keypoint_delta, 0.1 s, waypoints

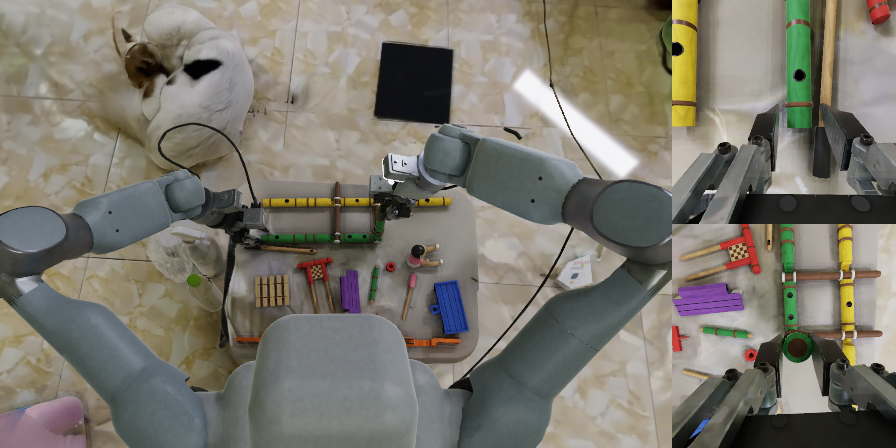R 104 1115 445, -33 94 0, 0 0 100, 22. L -169 1262 442, 47 88 0, 1 0 -100, 33. Camera 1285, 0 94 35, 100 0 0

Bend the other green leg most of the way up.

R500500500499500511500500489 L505509500500500496500500505
